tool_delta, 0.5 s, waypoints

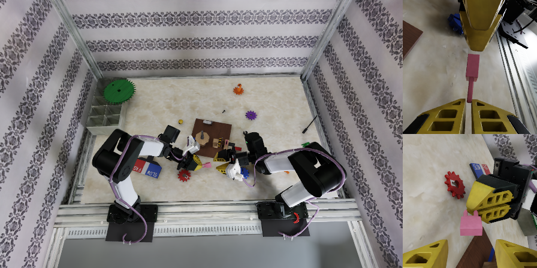R 59 878 361, -94 33 -5, -31 -80 51, 38. L -15 899 360, 87 39 -29, -4 -53 -85, 3. Camera 957, -1 87 50, 100 1 0

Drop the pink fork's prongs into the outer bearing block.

R496502519501500501501 L501499500500500500499
